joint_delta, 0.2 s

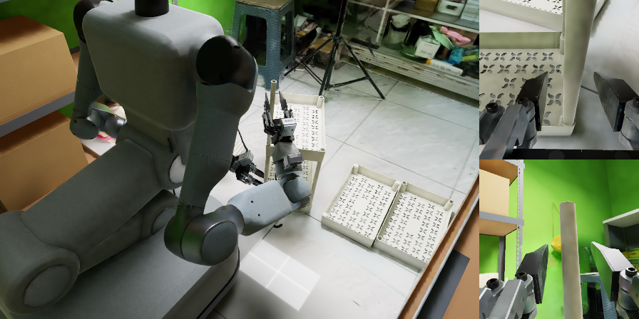R joints -106 73 44 111 57 36 -73, 258 -169 513, 56 64 53, 75 -66 0, 40. L joints 76 -73 15 -94 6 11 14, 262 -164 137, 40 -76 -50, -88 -47 0, 41. Camera -498 -622 1054, 59 45 -67, 61 -79 0

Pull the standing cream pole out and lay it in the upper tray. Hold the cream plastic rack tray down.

R505499497504495494506460 L496493503508501500498459
